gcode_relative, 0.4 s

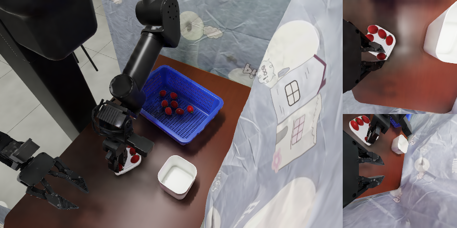R 160 -300 184, 78 0 -63, 10 -99 12, 40. L 138 -141 34, 0 -26 -96, 0 -96 26, 28. Camera 453 -306 803, -27 50 -82, 88 48 0

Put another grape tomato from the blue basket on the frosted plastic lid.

T1 G91 G1 X0.0 Y0.0 Z0.0 A0.0 B0.0 C0.0 S39.4
T2 G91 G1 X0.1 Y0.3 Z0.8 A-0.2 B0.1 C-0.3 S42.6
